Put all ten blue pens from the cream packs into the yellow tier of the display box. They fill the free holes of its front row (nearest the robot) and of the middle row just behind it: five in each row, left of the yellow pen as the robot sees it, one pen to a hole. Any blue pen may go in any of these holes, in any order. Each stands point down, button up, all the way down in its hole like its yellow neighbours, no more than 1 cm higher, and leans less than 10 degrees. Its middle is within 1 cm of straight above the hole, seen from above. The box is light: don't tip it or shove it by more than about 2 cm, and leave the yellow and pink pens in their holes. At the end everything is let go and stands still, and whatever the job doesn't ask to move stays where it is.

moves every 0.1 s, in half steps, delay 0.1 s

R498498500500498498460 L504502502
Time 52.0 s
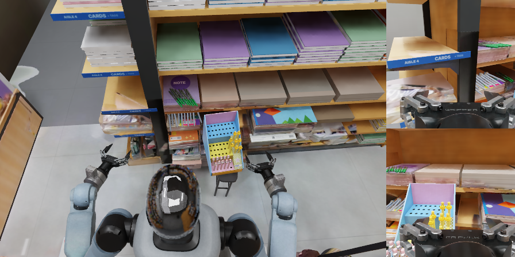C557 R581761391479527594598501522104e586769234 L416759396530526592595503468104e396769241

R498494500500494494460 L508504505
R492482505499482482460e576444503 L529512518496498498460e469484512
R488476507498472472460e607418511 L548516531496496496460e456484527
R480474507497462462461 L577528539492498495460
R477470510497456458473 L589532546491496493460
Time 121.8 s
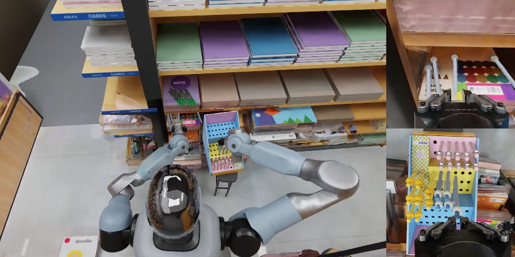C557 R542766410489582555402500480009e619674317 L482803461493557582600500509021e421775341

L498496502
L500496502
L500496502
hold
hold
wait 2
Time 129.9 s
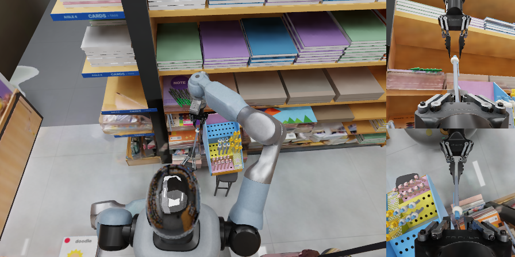C557 R510754418500600496404501527020e566659354 L507773403527472592596500472009e400782314

R500500502500500498484
R500500502500500498492
R500500502504496500492 L500500500500500500523
R500500502508494499492 L502500500500500500523
R508496501524484498492 L498500504498500500520
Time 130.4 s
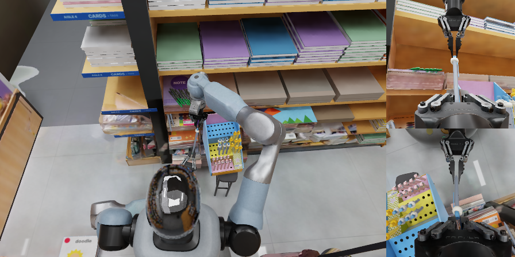C557 R510754418501600497403501525009e568659352 L507773403526472592596500472019e400782314

R512494501538474499492 L497504508496498500506
R547498485542468499492 L480514535486492499500
R581504476542468499492e639504422 L466526560478486500500
R598526471542468499492e655536417 L457524575474482500500e512508499
R592546470542466499492 L455522581472482500500e518510501
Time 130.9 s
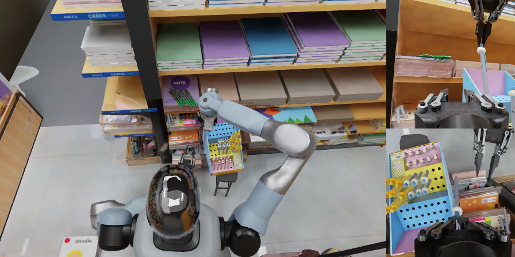C557 R523754420498594533400497502009e589657339 L502779411520485597598498479031e400782314

R564558468536470500492 L451526581472480498487
R536560473530474500492 L451532580472480498487
R509544481518482501492 L452530583472480498490
R501532486506492500492 L450522590472480500500
R498508498 L450522590472480500500
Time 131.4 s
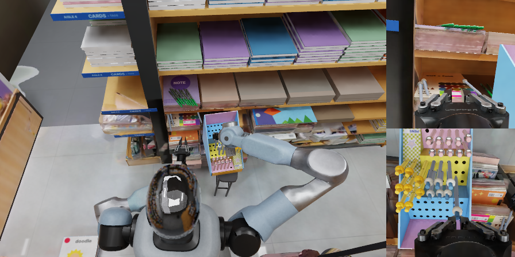C557 R536765416489582555402500481009e613670326 L490790430504513599600494497019e406784317

L450520590472480500500e550506535
L450522590472478500500e557504538
L450526592472478500500
L454520587472480500500
L457516579472478500500
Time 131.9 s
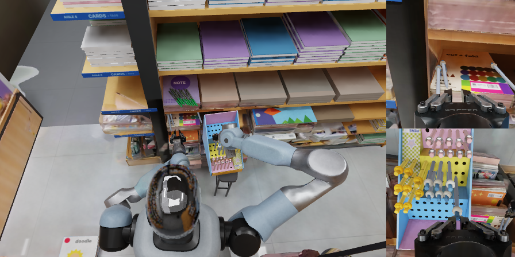C557 R536766416489582556402501480009e613670326 L479800449487541590599496516018e418784327

L472504558476482500500
L485498539478484500500
L492492523488490501500
L499486514e494476532
L497492508e482480523
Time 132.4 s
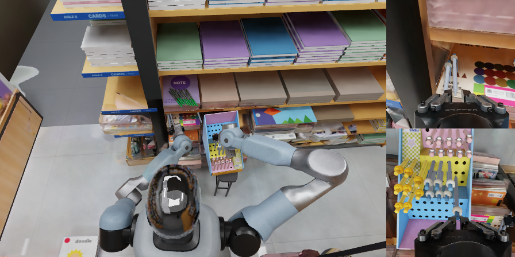C557 R536766416489582556402501480009e613670326 L474803459477557579596500528018e429780337

L497486510
L502488506
L500488506
L500488506
L500488506
L500488506
L500488506
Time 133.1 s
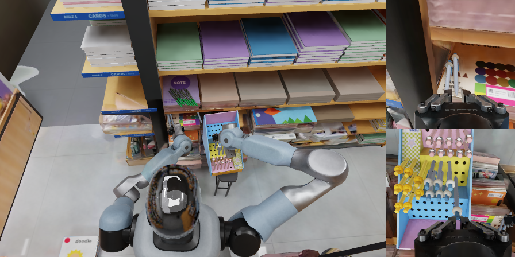C557 R536766416489582556402501480009e613670326 L474803459476556579596501528018e427778339

L502492504
L502496504
hold
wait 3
R500504500 L499502508
R500506498 L495508514
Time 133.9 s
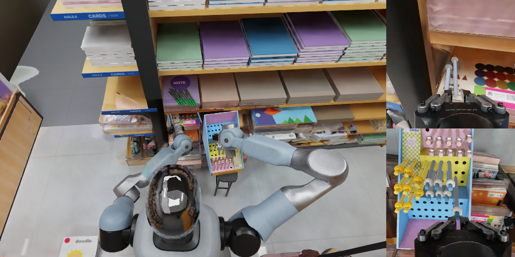C557 R536766416489582556402501480009e613670326 L474802460476556579596501528018e427777340

R502510494 L490516529
R501514490 L487522541e492476527
R501514492 L486524537e490476527
R502512496 L484522529
R500514502 L489520517
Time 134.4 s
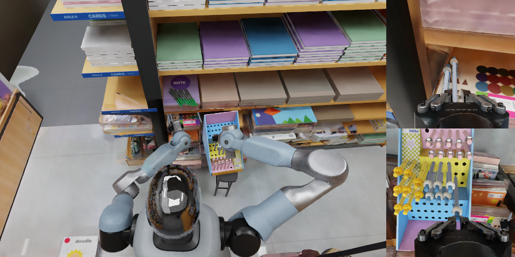C557 R536767416489582557402501480009e613671326 L472806467477556580596500528018e426774344

R498516504 L493516511
R500516504 L498508506
R500514504 L500504504e491490509
R500514502 L500500502500500500481e489488511
R500516500 L496500500500500500481
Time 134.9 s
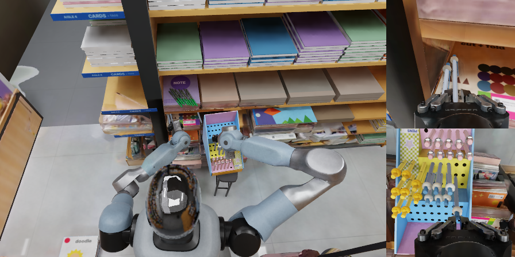C557 R536770416489582557402501480009e613672327 L472809469477556579596500528015e426773345

R502514498 L496502500500500500489
R502510498 L498502500500500500491
R500506500 L504490494500500500491
R500506500 L509480487500500500491
R502506498 L513472483e492492507
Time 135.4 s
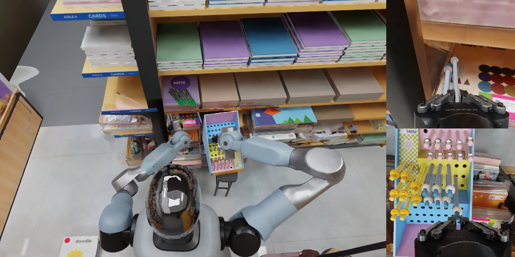C557 R536771416489582556402501480009e613672328 L472808469476556579596500528009e425772346

R502504500 L513472483e492492507
R500504500 L507478491
R500504498 L504490498
R502504500
hold
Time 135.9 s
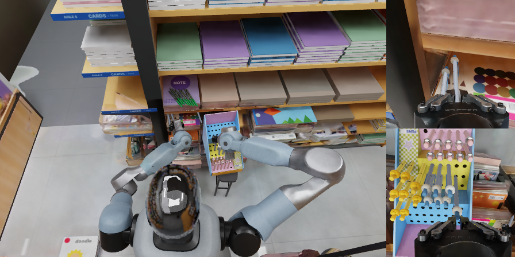C557 R536772416489582556402501480009e612672328 L474804466477556580596500528009e424771346

R502504498
R500504498
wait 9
R502506500 L501500486
R500510500 L502498474
R500522500 L508502437
R500530500 L508508405
R500530498 L512508411
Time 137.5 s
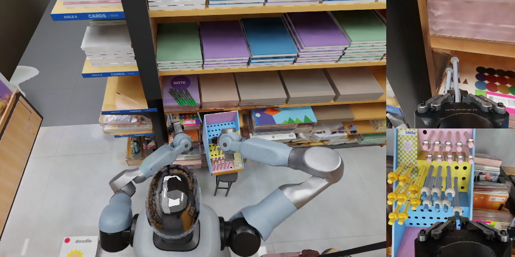C557 R536775416489582556402501480009e612673329 L473801459476555580596500529009e422773344

R500524500 L513504429502504498491
R500512500500500502514 L507504459514510499491e475530450
R502502500500500502509 L506510478522516500491e462528444
R502480500500500500507 L514508467524518500491
R502464496 L527494454528518500491
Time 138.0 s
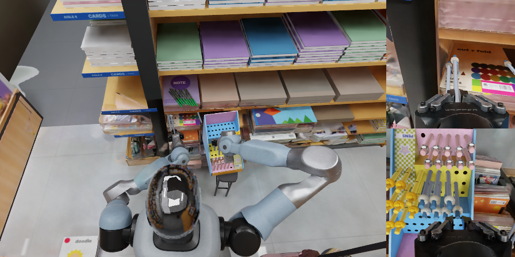C557 R536779416489582556402500480017e612674330 L475799448482544588598497521009e414779333

R494452498498502500500 L546482435528520498491
R490452499494504502500 L553478422528520500491e474522438
R472446508484512501500 L559470418528522500491e480524437
R461442515474522502500 L558476414526522498491
R448432526470524500508 L553472418528520498491
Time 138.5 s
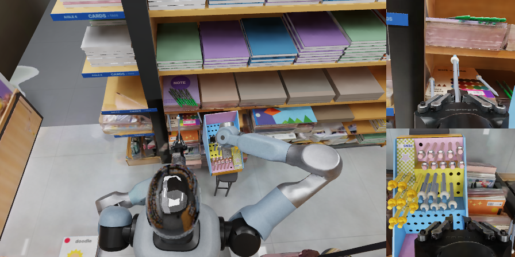C557 R532770413492588546401497487017e607668331 L486789433498517599600494503009e406782321

R450432529468526500508 L557472418528520500491
R446430532468528502506 L557472418526520500491
R448430532468530502500 L555472420526520500491e491510459
R448432532468528502500 L553472422528520500491e493512460
R448434530468528502500 L551476422528520500491
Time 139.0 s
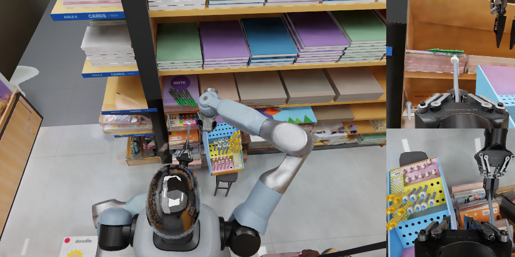C557 R518756415499599515401497512025e584657344 L499777415515489598599496484009e402783314

R458454527474524502500 L542484437524518500491
R466470526482520501500 L531492452520514501491
R483492517490510501500 L516502473510508501491
R495502512 L507512487
R500502506 L502510496
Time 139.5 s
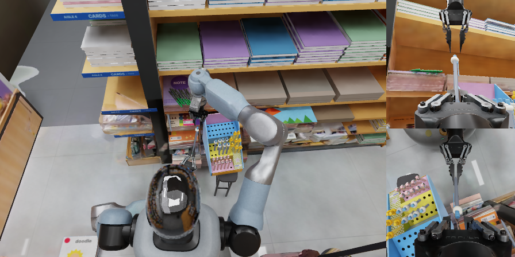C557 R510748418499600497404500527025e567658352 L507772404526471592596500473009e400783311

L502508496
L502508496
L502508496
L502508496
L502508496
L502506496
L500504498
hold
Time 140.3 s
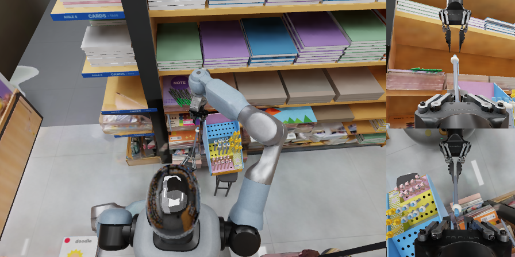C557 R510749419499600497404500527025e567658353 L507773403526472592596500473009e400783311

hold
R500506500
R500514500500500498500
R500520498498498496500
R500526496
R502518498
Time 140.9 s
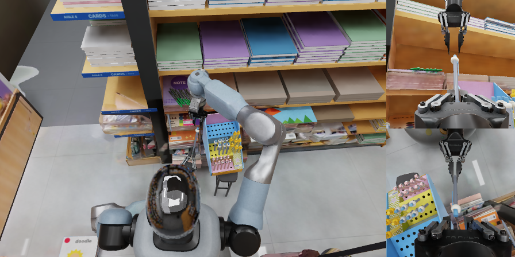C557 R510751419500600496404501526025e566659353 L507773403526472592596500472009e400783311

R504510498
R502504498500500498475
R502504498500500498475
R502502498500500498484
R500502498500500500492
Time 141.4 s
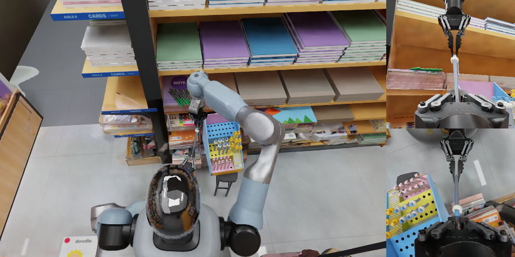C557 R510753419501600496403502526009e566659354 L507773403526472592596500473009e400783311

R500502498502498500492 L502500500500500502523
R500502498506496500492 L502500500500500500523
R508500495522484500492 L498500502500500500520
R516498495536474500492 L494502506498498500506
R548502469540468499492 L476516530486492501500
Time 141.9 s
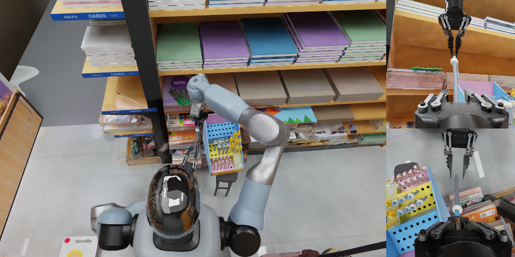C557 R511753421501600509402499519009e572658350 L507773403526472592596500473031e400783311

R575510451542466499492 L459528549476486500500
R596532439542468499492 L448526560472484500500
R594554431540466499492e662562401 L444528566470482500500
R574566437534470500492e636580415 L443522570472482500490e508504501
R550568446528474502492 L445520572474482500490e514506505
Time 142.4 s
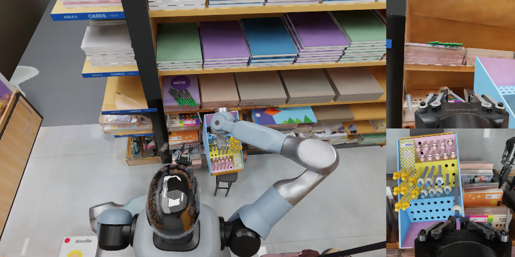C557 R532758414495588547400499490009e604661329 L496784416515497599599496485030e400783311

R522550464516484501492 L443526568472482498492
R508536473504494502492 L444532566470482500500
R497512492 L441522572472480502500
R502508494 L443520574472480500500
L443522576472480500500
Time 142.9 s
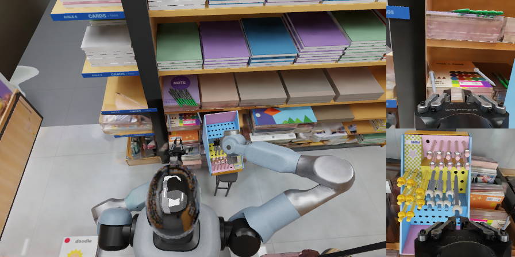C557 R537766409489582556402500480009e616671320 L482795431499526597600495502021e405784315

L443520580472480502500e549506537
L453514573472480502500e559504544
L462512565472480500500
L477500546478484500500
L486490531484488501500
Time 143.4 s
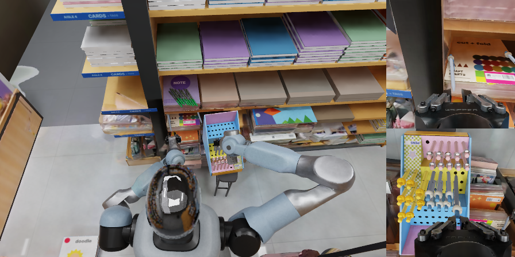C557 R537767408489582556402500480009e616671320 L472803446485551584598499519021e416784324

L497490516492494501500
L499486512e490480531
L496490506e484482523
L495484510
L500488506
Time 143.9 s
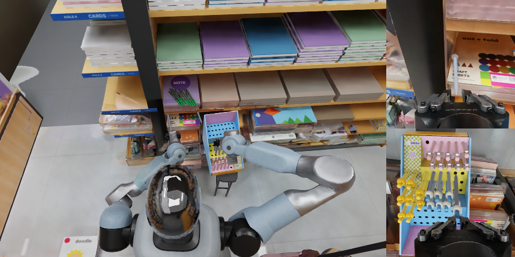C557 R537767408489582556402500480009e616671320 L470803448481557580597500522021e418782330

L500488506
L500488506
L500488506
L500488506
L500490504
L500494502
hold
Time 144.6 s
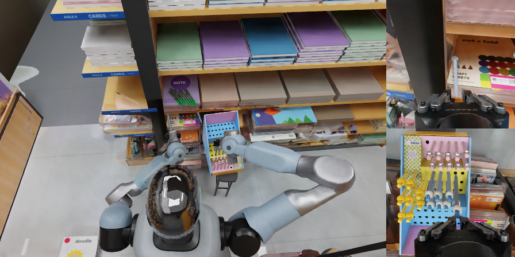C557 R537767408489582556402500480009e616671320 L470802449481556581597500523021e419782331

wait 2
R500502500 L499502510
R500502498 L497506518
R500506496 L492516533
R502508496500498498492 L489524543
R502508498 L486526537e492480527
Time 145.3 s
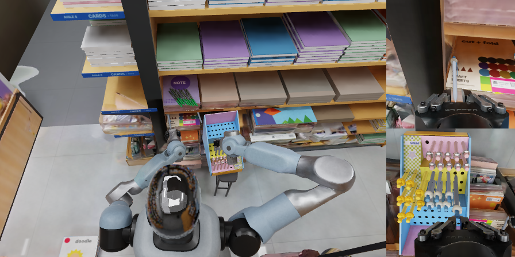C557 R537767408489582556402500480009e616671320 L470804453482556581598500522021e419781333

R500508498 L490526527e490480525
R498510502 L491520519
R498514504 L493518513
R500514506 L496510506
R500514504 L496504504
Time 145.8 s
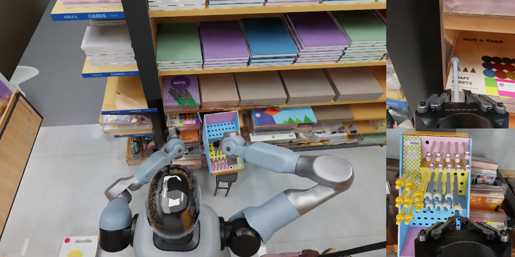C557 R537769408489582556402501479009e616672321 L468809459481556581597500522021e417778336

R500514502 L498502502500500500479
R500516500 L500502502500500500479e493490511
R500512500 L500502500500500500487e491488511
R500508500 L496502500500500500491
R500504500 L502492494500498500491
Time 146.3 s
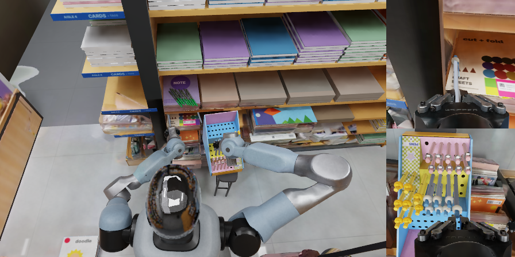C557 R537771409489582556402501480009e616673323 L468809459481556581597500522009e417777337

R500504500 L507480487500500500491
L515472483
L513470483
L507484489
L504496496
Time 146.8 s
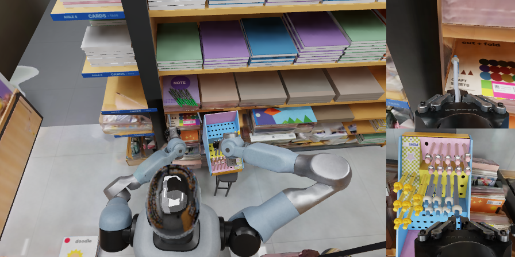C557 R537772409489582556402501479009e616673323 L470804456481555581597500523009e417776337

hold
hold
L500504498
L500504498
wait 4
R500506500 L499502492
R500510500 L501500486
R500522500 L504494466
R500530500 L509490449502502500491
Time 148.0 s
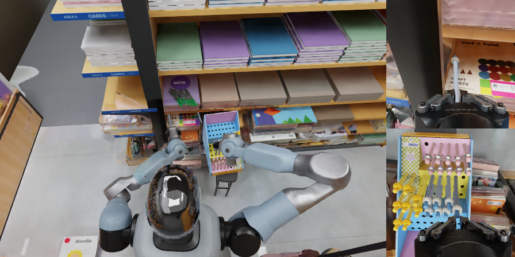C557 R537773409489582556402501479009e615673324 L470803454481556581597500523009e416777336

R502530500 L526480434514508499491
R502522500 L539470427524514500492
R500510500500500500514 L553470424528520500492
R500502498500500500509 L555466430532520498491e475524434
R502482496500500500507 L556468434532520498491e481526433
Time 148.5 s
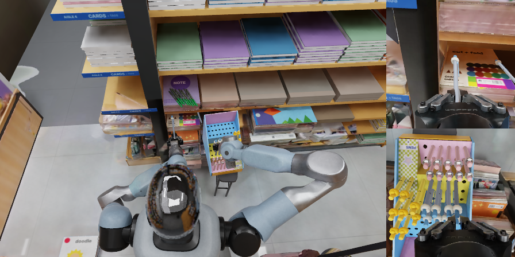C557 R537778409489582556402501479013e615674326 L477795439489539591599497514009e409780326

R502466494 L556474432528520498492
R496454498498504500500 L552470434530518500491
R488454499494506500500 L554468434530518500491
R471448512484512501500 L556472434528520498491e483506461
R457444523474520502500 L554468436530520498491e485506461
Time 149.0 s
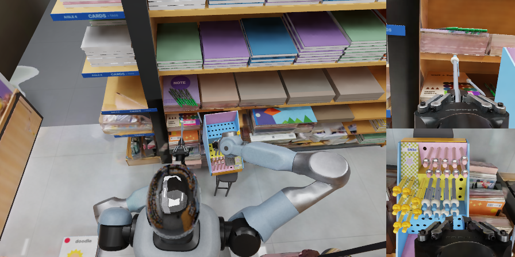C557 R535771407491585551401499483017e612670326 L490785423504511599600495497009e404783315

R446434538470526500508 L550472436530518500491
R447434542468528500508 L552474436530518502491
R445432544468528502506 L550474440530520502491
R447434544466528502500 L548476443530520500491
R447438542466528502500 L533484458524514500491e497502486
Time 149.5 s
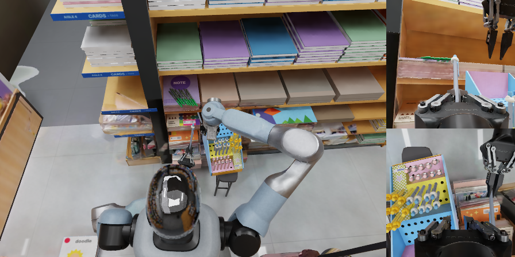C557 R522758411498597523400497507025e590657339 L503775408520482596598497479009e401784310

R447438544468528502500 L524494470516510501491e499504488
R456456537474524502500 L511500487508506501491
R464472535480520501500 L506502496
R481492519488512501500
R493502513
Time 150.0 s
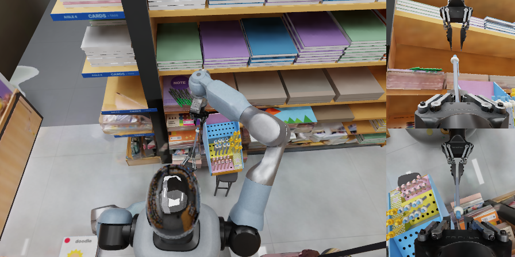C557 R510748418500600498404500527025e568657351 L507773403526472592596500473009e401784309

R500504502
hold
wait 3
R502508500
R502514498
R504524496498498498500
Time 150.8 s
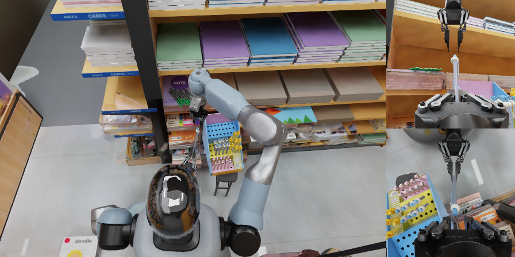C557 R510749419499600497404500528025e567658353 L507773403527472592596500472009e401784309

R504526496
R504520498
R502510498
R500504498500500498475
R500502498500500498475
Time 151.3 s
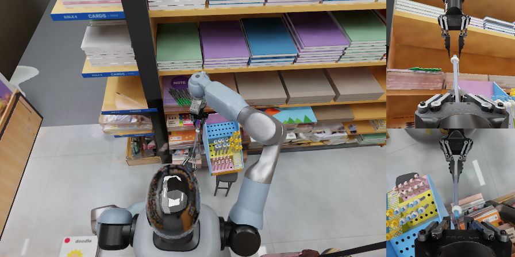C557 R510753418500600496404501527020e567659354 L507773403527472592596500472009e401784309

R500502498500498500484
R500502498500498500492
R500500498502496500492 L500498500500500500523
R500500498506494500492 L500498500500500498523
R500498500522484499492 L500496500500500498520
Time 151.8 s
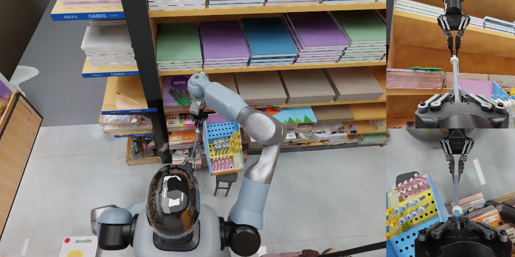C557 R510754418501600498403501526009e568659353 L507773403527472592596501472018e401784309

R500496502536474500492 L500496502500500500506
R509496487542468499492 L499504514496500500500
R523498480542466499492 L500510528492502503500
R554502470542466499492e621508430 L499524566482504505500
R582506464540466499492e644530414 L497536598472506508500
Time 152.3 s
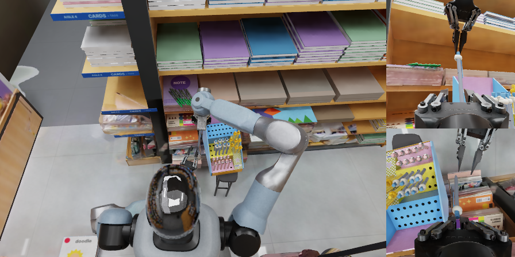C557 R515753421498594533400497502009e583655342 L508776407529478593596500470031e400783311

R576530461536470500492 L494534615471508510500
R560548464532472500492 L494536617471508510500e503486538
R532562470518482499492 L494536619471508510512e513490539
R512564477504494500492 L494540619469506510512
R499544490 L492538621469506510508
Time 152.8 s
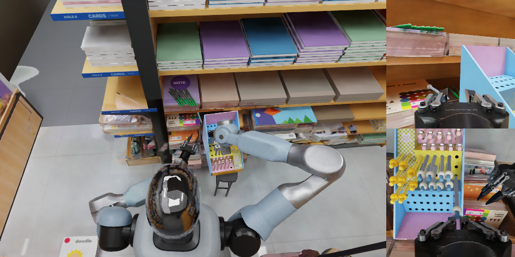C557 R530761416490582557402501481009e608665327 L509789433538509592593499462037e401779321

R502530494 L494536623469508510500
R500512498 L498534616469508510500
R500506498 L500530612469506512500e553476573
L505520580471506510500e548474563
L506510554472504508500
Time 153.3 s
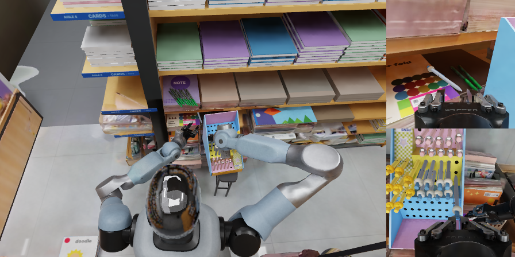C557 R531766415489582556402501480009e609667329 L510800459543539581589495455042e408772338

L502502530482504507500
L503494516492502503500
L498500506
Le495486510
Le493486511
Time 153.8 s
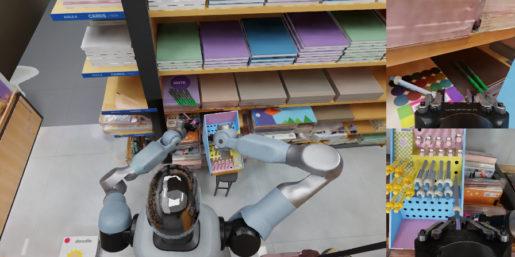C557 R531766415489582556402501480009e609667329 L510801465543550575588493454042e412768345

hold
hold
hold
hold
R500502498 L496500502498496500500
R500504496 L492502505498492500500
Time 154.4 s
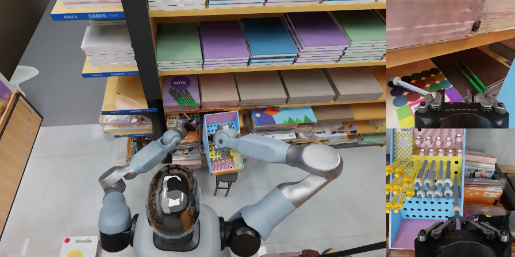C557 R531766415489582556402501480009e609667329 L510801465543550575589493454042e412766346

R502508494 L487502509498482500500
R504510494498498502492 L479508511498474500500e519502507
R502508496 L479516509496472500500e521502509
R502506498 L475512514496474504500
R500508504 L479500515498472500500
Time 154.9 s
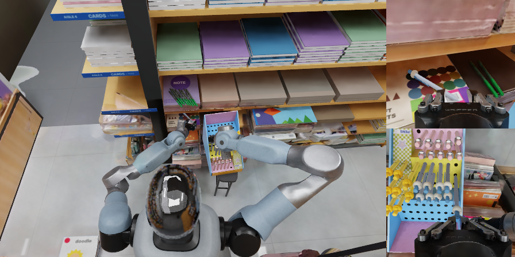C557 R531768414488582556402500479009e609668329 L504802468526552581596494473042e416767347

R499512508 L481500513498470500500
R500512506 L490510505496470500500e545500513
R500508504 L498516496494472500500e547496517
R502510502 L500508502496480502500
R502512502 L504504506498486500500
